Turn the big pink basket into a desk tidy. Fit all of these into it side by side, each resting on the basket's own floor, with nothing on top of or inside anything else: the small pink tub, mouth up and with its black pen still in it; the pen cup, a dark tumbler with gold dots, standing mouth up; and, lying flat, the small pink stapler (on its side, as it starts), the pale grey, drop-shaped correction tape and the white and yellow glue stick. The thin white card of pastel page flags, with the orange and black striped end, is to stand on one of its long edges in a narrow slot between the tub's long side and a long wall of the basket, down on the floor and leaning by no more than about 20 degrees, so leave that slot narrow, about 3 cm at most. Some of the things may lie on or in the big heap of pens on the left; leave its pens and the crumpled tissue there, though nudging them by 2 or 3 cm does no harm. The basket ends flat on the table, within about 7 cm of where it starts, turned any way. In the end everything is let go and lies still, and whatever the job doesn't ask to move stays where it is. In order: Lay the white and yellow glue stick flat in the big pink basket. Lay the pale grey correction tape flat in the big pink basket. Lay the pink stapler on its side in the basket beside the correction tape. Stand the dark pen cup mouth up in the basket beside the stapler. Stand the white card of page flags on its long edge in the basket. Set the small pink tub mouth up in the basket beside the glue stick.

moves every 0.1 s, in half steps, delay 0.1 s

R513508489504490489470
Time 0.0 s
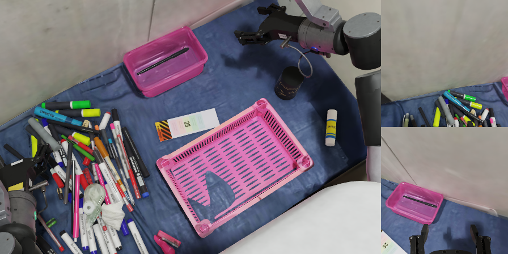C569 R532670373440559554566499575070e595660266 L423668302469559575592499539070e470659183

R526518481506480478470
R538526476509476470480
R539526474510474468495
R538528472507474469500
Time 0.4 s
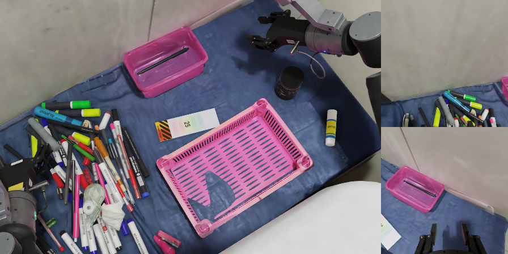C569 R538673369442566548552484584041e605656267 L423668302469559575592499539070e470659183

R537526473507474469500
R537526473509474470500
R538526472509474470500
R538528472507474469500
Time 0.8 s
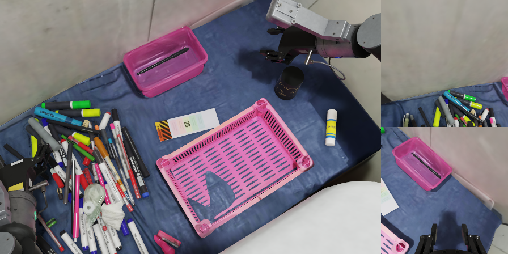C569 R545678364448574543531470590041e617649268 L423668302469559575592499539070e470659183

R538526472507472469500e559448510
R538524472506470471500e561444511
R540526473505470473500
R538526472504470474500
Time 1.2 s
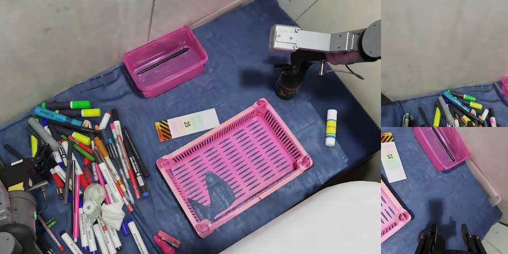C569 R552683359456582536505462592041e627640270 L423668302469559575592499539070e470659183

R540526473504470474500
R540526473502468473500e544440517
R540526473501468475500e541434520
R542526474501468475500
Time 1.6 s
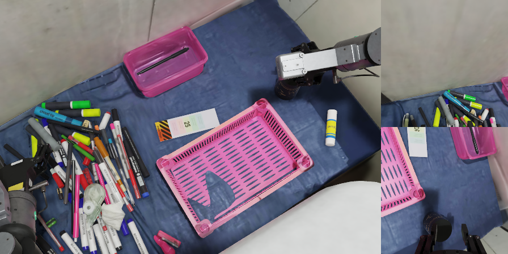C569 R559687354463588529477461589041e634630272 L423668302469559575592499539070e470659183

R542526474501468475500
R541526475500468477500
R539526474500468477500e523446521
R540526473499466478500e522442522
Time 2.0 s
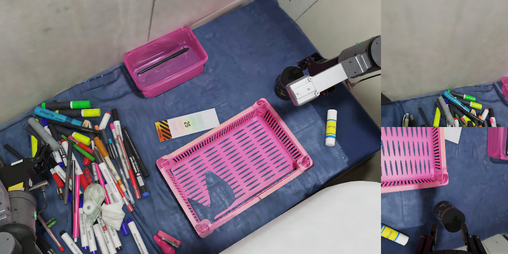C569 R566692349471593523452465580041e639621275 L423668302469559575592499539070e470659183

R541526471497464477500
R542526474496466479500
R541524475495466481500
R541524475495466481500
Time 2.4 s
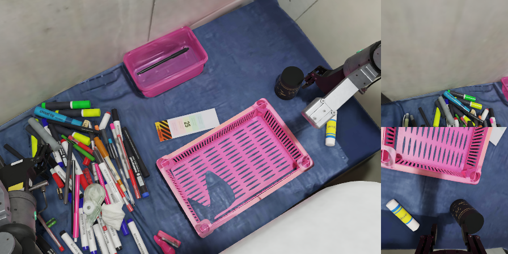C569 R573697343479597514428475565041e641613279 L423668302469559575592499539070e470659183

R539524474494466482500e505458522
R540524473494464482500e504458524
R542524474494464482500
R525516482496480491500
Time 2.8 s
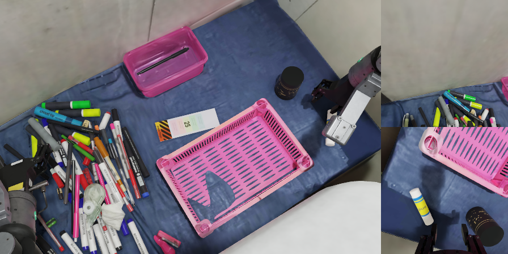C569 R580702337488599506412487545041e642607282 L423668302469559575592499539070e470659183

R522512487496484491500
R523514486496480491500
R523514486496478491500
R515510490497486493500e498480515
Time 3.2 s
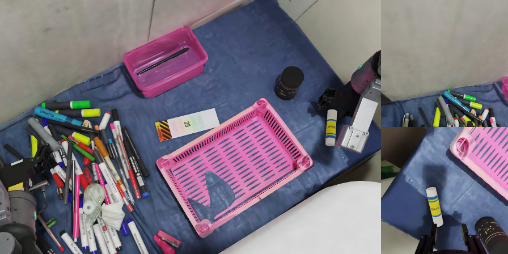C569 R584704335493600503406493533041e642604284 L423668302469559575592499539070e470659183

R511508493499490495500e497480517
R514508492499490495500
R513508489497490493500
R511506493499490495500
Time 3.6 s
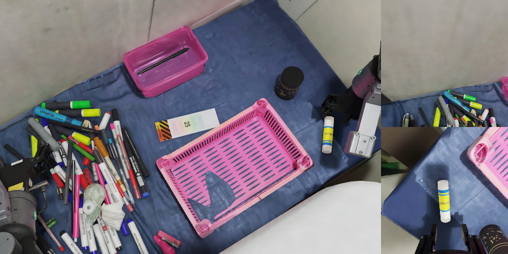C569 R586705333496600501404496526041e642602286 L423668302469559575592499539070e470659183

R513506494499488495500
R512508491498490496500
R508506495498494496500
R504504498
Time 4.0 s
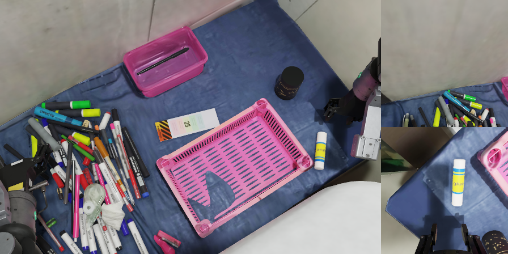C569 R588707332499600500402499520041e641601287 L423668302469559575592499539070e470659183

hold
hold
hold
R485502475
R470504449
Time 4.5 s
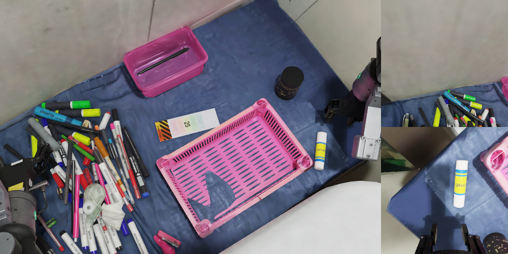C569 R587707331500600500402500520041e641600288 L423668302469559575592499539070e470659183

R470504442
R474520447
R475532452500502500500
R477532456
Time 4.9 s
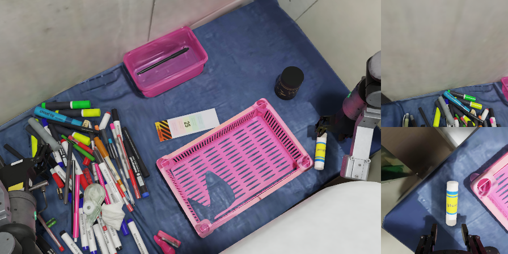C569 R582711320500600500402500522041e640600289 L423668302469559575592499539070e470659183

R487516476
R496518491
R498526499
R505526503
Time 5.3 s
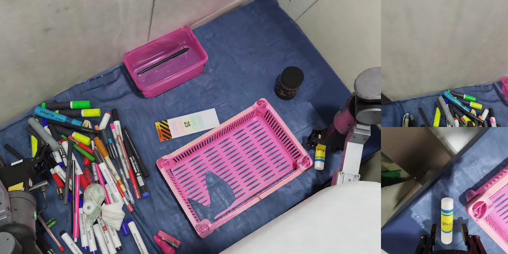C569 R579715317498600500403498522041e636595298 L423668302469559575592499539070e470659183

R509520505
R511518497
R509518494
R504516498
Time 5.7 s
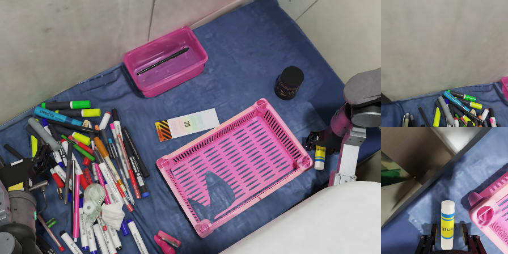C569 R580719318499600500402499521041e627588309 L423668302469559575592499539070e470659183

R503514499
R502514497
R502512497
R502506497
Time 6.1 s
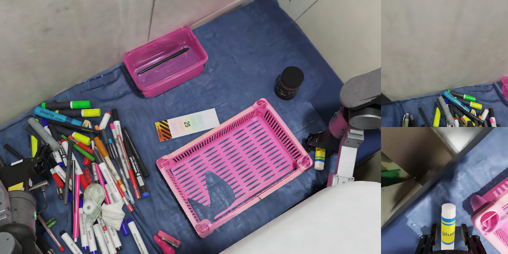C569 R580721317500600500402500521041e624587312 L423668302469559575592499539070e470659183

hold
hold
hold
R500500500500500500468
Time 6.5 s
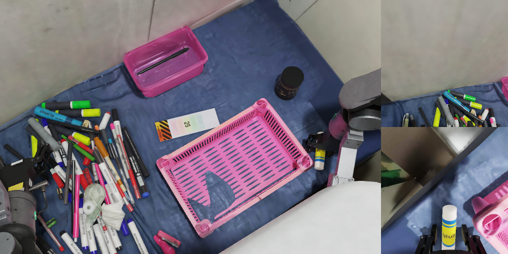C569 R580722317500600500402500520041e624588313 L423668302469559575592499539070e470659183

R500500500500500500468
R500500500500500500480
R500500500500500500490
R500500500500500500490
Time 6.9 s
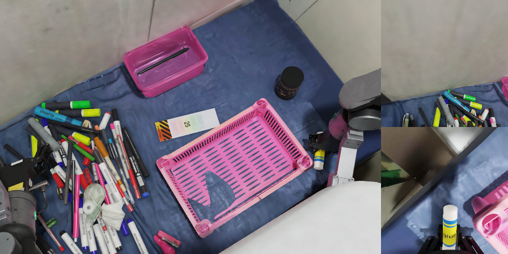C569 R580722317500600500402500520020e628591307 L423668302469559575592499539070e470659183

R500500500500500500490
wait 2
R500462500
R500424500
R473398507504508509490
R462382517509516512490e570582341
R456422515514524515490
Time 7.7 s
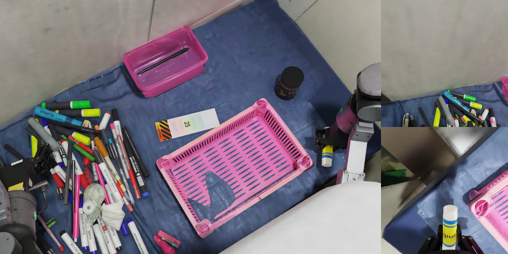C569 R579704318500600501403500523020e641601288 L423668302469559575592499539070e470659183

R443472505516528517490
R441498502516530517490
R436504501516530517490e492494528
R436508501513528517490e487492541
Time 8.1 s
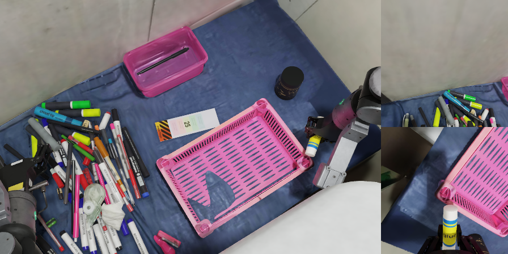C569 R568701320490598514412485544020e642604282 L423668302469559575592499539070e470659183

R438508502513526517490
R437506504513528517490
R436504506513526517490
R431502510514526523490
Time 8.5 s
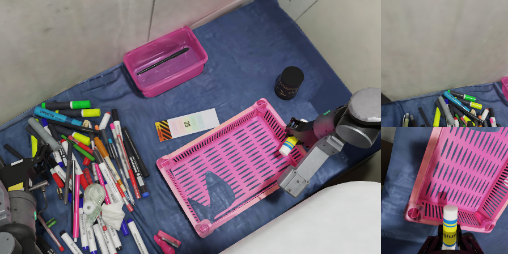C569 R557703320484595526424471559020e640608287 L423668302469559575592499539070e470659183

R429502509513526524490
R453500500505516515490
R461500500503514514490
R464502506508516514490
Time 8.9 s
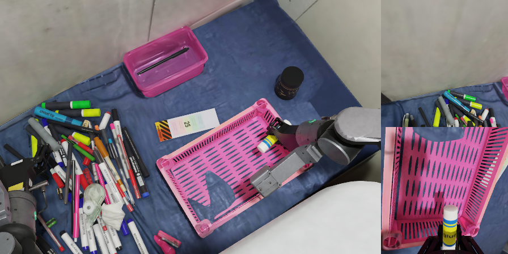C569 R547703322477591535438459566020e637620282 L423668302469559575592499539070e470659183

R463506499506516513490
R471504499503512511490
R476500502504510509490
R482500503503508507490
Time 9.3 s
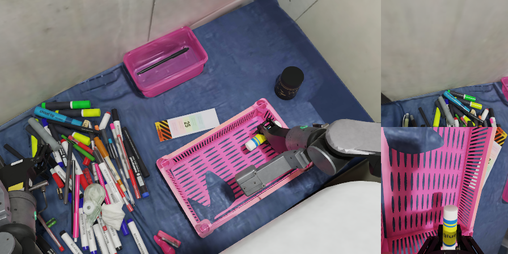C569 R542704322474587541447452570020e635627278 L423668302469559575592499539070e470659183

R481500500501508505490
R483498501503508507490
R481500500503506507490
R484502500503506507490
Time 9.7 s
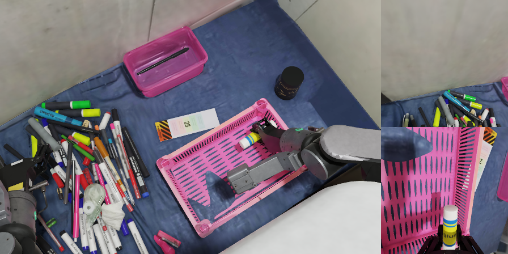C569 R539704322473586544453449572020e633630276 L423668302469559575592499539070e470659183

R488500500501504505490
R494500499
hold
hold
